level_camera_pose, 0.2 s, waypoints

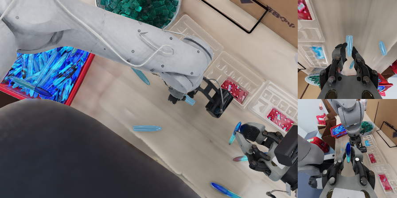R 188 716 59, -73 24 63, 68 23 70, 14. L 88 932 180, 6 100 -6, -60 -1 -80, 13. Camera 972, 0 98 17, 100 0 0
R547679265427524563568523570014 L522733295506600494440499420013

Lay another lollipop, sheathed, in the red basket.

R545671267425509565565524572000 L518721296531592477441500419000
